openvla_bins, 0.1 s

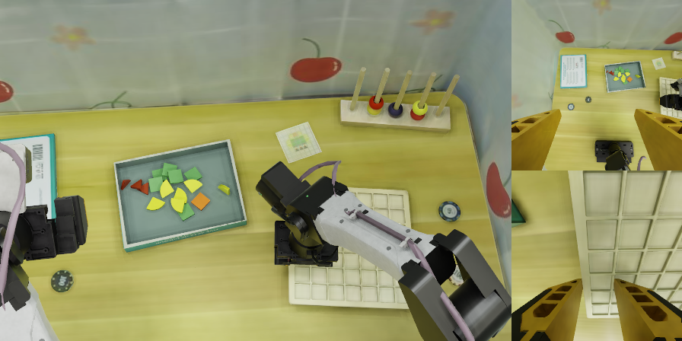R 77 148 1101, -5 42 91, 100 4 3, 39. L -285 56 800, -6 -19 98, 99 -10 4, 94. Camera 1110, 0 -40 -92

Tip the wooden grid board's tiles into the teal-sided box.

128 129 130 128 128 128 0 128 128 128 128 128 128 255
